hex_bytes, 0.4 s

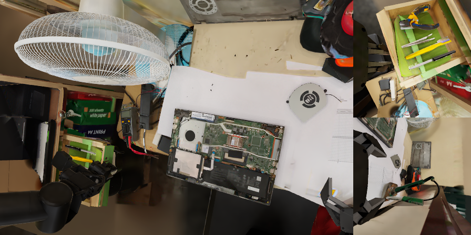R 61 750 -92, 2 29 96, 100 -2 -1, 107. L -668 842 -141, -22 97 2, 51 9 86, 21. Camera 855, -44 90 4, 90 44 0

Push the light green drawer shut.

800800800800800800000A926FC8D68909717F8CB6
